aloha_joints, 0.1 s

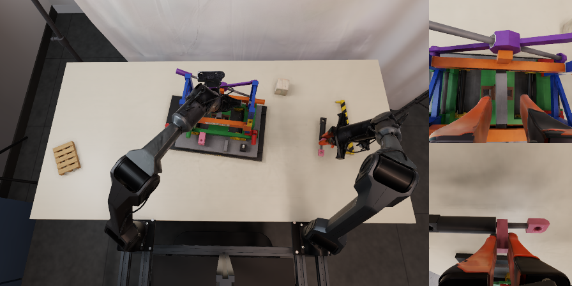R joints -29 115 -70 32 64 52, 335 -376 73, 11 45 -89, -99 16 -4, 13. L joints -29 119 -107 7 59 -36, 420 12 195, 42 -16 -89, -9 -99 14, 29. Camera 2 -3 980, 33 3 -94, 2 -100 -3
[-0.503, 2.078, -1.862, 0.117, 1.026, -0.622, 0.29, -0.502, 2.005, -1.220, 0.554, 1.125, 0.899, 0.13]

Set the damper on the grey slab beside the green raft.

[-0.574, 1.966, -1.731, 0.063, 1.075, -0.637, 0.44, -0.366, 1.864, -1.215, 0.464, 1.164, 0.721, 0.00]
